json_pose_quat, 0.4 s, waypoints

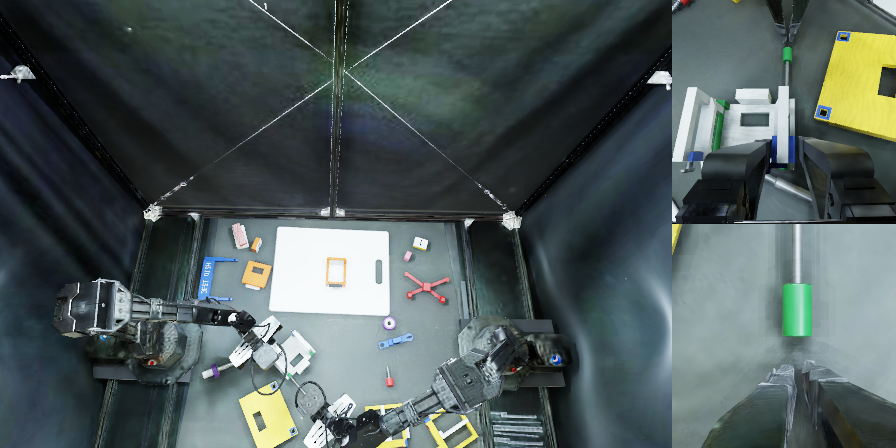R -153 32 17, 38 39 -84, 72 -69 1, 3. L -33 152 64, -37 -45 -81, -72 69 -5, 20. Camera -177 10 1254, 42 -2 -91, 2 -100 3
{"right": {"position": [-0.153, 0.032, 0.017], "rotation": [0.109, -0.882, -0.376, -0.263], "gripper": 0.003}, "left": {"position": [-0.033, 0.152, 0.064], "rotation": [0.271, 0.369, -0.878, 0.140], "gripper": 0.020}}

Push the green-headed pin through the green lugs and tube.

{"right": {"position": [-0.151, 0.038, 0.025], "rotation": [0.119, -0.883, -0.371, -0.261], "gripper": 0.002}, "left": {"rotation": [0.271, 0.370, -0.877, 0.140], "gripper": 0.000}}
